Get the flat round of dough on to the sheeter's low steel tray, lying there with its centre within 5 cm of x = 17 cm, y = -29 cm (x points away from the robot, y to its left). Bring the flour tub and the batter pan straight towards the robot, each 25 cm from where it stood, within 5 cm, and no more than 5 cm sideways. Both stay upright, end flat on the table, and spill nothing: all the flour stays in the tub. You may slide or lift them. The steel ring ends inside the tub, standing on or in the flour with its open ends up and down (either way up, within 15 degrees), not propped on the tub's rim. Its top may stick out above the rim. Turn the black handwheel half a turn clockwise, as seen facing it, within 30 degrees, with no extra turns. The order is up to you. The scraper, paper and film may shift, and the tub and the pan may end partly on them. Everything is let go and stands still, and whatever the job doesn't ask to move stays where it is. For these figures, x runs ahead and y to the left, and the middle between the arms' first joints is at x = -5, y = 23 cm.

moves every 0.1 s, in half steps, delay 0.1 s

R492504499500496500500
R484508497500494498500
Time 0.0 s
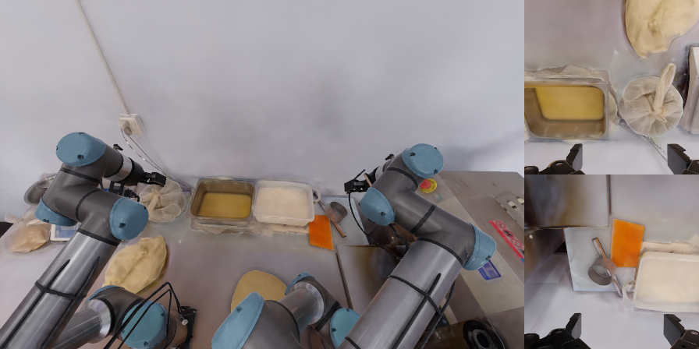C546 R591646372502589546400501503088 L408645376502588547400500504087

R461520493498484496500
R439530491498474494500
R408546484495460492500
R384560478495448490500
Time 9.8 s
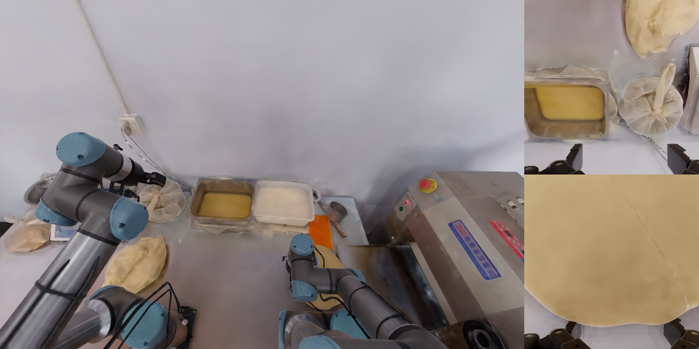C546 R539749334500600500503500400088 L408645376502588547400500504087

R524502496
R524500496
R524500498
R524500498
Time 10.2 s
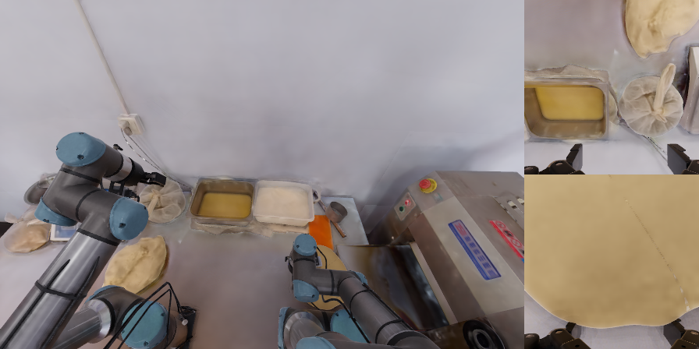C546 R541749334499600500503500400088 L408645376502588547400500504087

R538500497
R552500498
R576500496
R596502494
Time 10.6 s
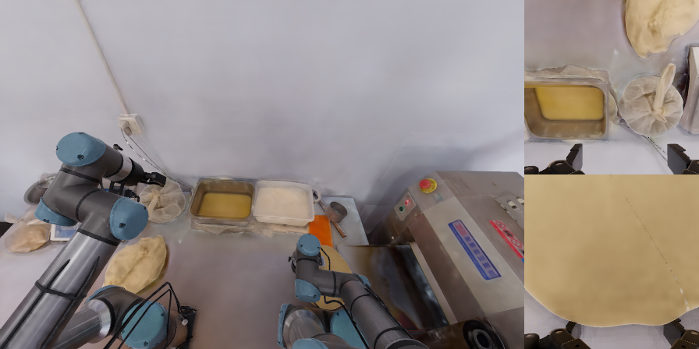C546 R546749334500600500503500400088 L408645376502588547400500504087

R606502493
R608502493
R598496492
R586488493
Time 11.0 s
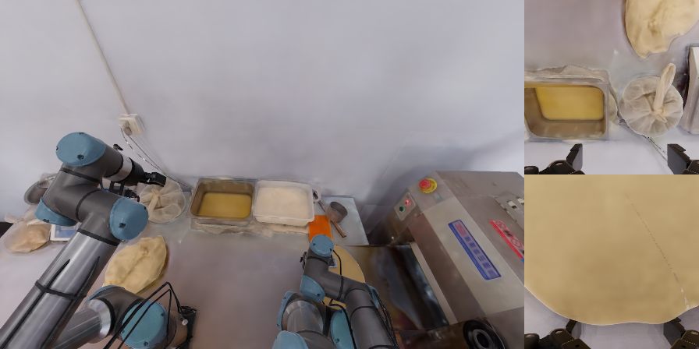C546 R558749333500600500503500400088 L408645376502588547400500504087

R570486492
R558484493
R548484496
R542484499
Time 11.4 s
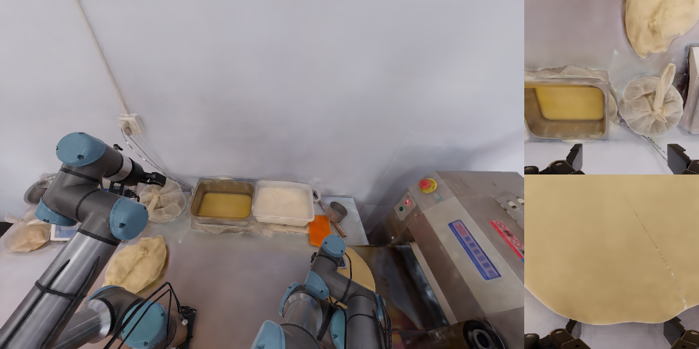C546 R566747332500600500503500400088 L408645376502588547400500504087

R540488499
R540492499
R542494499
R542498499
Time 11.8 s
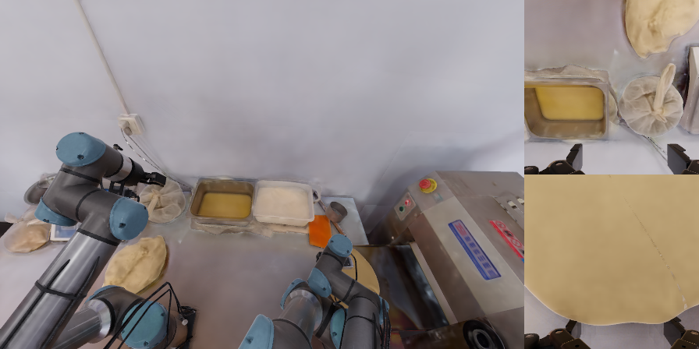C546 R571746332500600500503500400088 L408645376502588547400500504087

R558498497
R574498498
R596498496
R612498495
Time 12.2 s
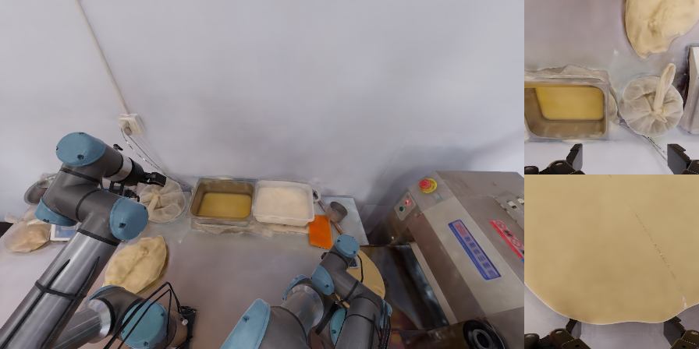C546 R577746332500600500503500400088 L408645376502588547400500504087

R620498494
R624498494
R608498495
R590498495
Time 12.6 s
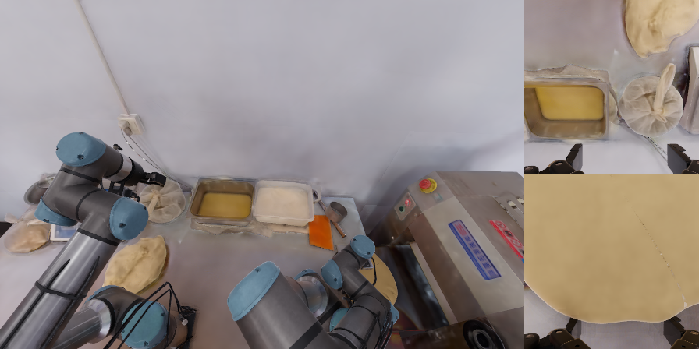C546 R591746331499600500503500400088 L408645376502588547400500504087

R562500497
R540500497
R524500498
R514498499
